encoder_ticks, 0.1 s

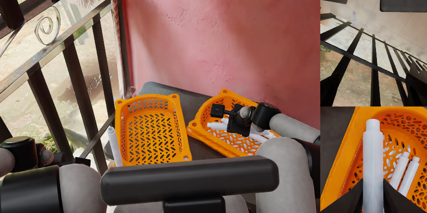R joints -23 62 -34 -114 -1 38 -41, 497 -253 146, 38 19 -90, 89 -34 31, 24. L joints -70 94 -89 -132 -3 28 -55, 267 302 224, -1 0 -100, -100 -1 1, 88. Camera -153 41 948, 70 -5 -72, -8 -100 -1
1789,2757,1660,754,2037,2479,1583,24,1254,3113,1038,550,2018,2364,1424,88

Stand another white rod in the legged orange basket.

1745,2814,1586,675,1907,2456,1575,0,1254,3113,1038,550,2018,2364,1424,88
